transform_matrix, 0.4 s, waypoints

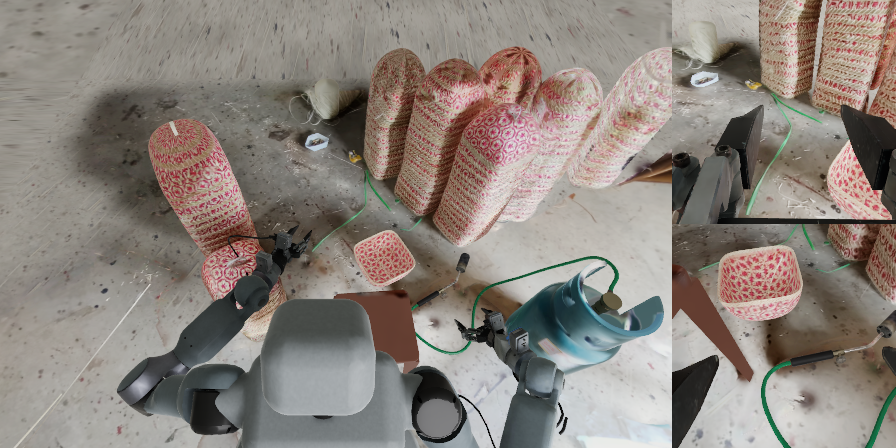R 295 -449 375, 75 31 -59, 37 -93 -2, 101. L 554 89 473, 86 -44 -24, -43 -90 9, 51. Camera -94 -25 1537, 53 0 -85, 0 -100 0
right matrix: 0.551 0.369 0.749 0.295 0.204 -0.929 0.308 -0.449 0.809 -0.017 -0.587 0.375; gripper: 0.101
left matrix: 0.258 -0.432 0.864 0.554 -0.027 -0.897 -0.440 0.089 0.966 0.090 -0.244 0.473; gripper: 0.051

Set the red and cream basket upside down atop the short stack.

left matrix: 0.339 -0.423 0.840 0.595 -0.103 -0.905 -0.414 -0.002 0.935 0.054 -0.350 0.352; gripper: 0.050
